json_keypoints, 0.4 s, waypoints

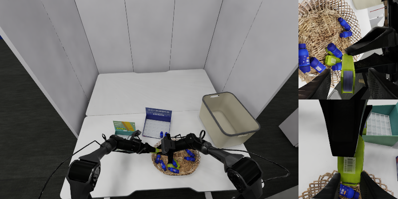R 294 -10 166, 14 73 -67, 99 -6 14, 26. L 294 36 179, -3 -87 -49, -32 -45 83, 48. Camera -90 43 994, 70 -1 -72, -5 -100 -3
{"right": {"points": [277.9, -97.3, 246.1, 271.7, -8.4, 162.6, 316.7, -11.1, 168.8]}, "left": {"points": [298.0, 140.7, 238.0, 282.9, 20.7, 207.4, 305.0, 51.6, 150.9]}}

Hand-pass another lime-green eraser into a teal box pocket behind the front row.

{"right": {"points": [277.9, -97.2, 246.1, 284.3, -9.1, 164.3, 304.1, -10.3, 167.0]}, "left": {"points": [298.6, 140.8, 238.0, 284.7, 21.7, 205.4, 305.6, 51.0, 152.4]}}
